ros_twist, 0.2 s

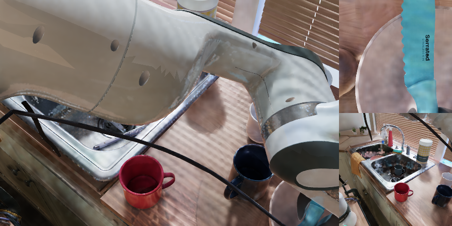R 423 -442 103, 0 0 -100, -7 -100 0, 25. Camera 75 -394 716, 50 38 -78, 61 -79 0

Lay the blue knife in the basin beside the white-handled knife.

twist: {linear: {x: 0.000, y: 0.000, z: 0.000}, angular: {x: 0.02, y: 0.02, z: 0.00}}
gripper: {position: 0.000}
